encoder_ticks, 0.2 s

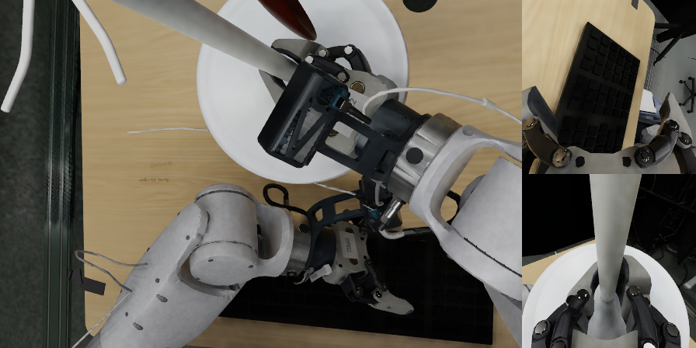R joints -60 -62 70 -102 -38 -28 43, 536 -48 343, 55 82 -12, 83 -55 5, 18. L joints 67 -87 -46 -79 30 -26 -67, 318 -136 74, -19 -78 -59, -79 -24 57, 126. Camera 442 -215 877, -1 32 -95, -1 -95 -32
1369,1344,2848,888,1620,1735,2542,18,2807,1057,1525,1150,2391,1756,1287,126

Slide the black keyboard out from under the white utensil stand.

1364,1344,2847,890,1615,1731,2535,0,2868,1133,1506,1015,2427,1790,1309,126
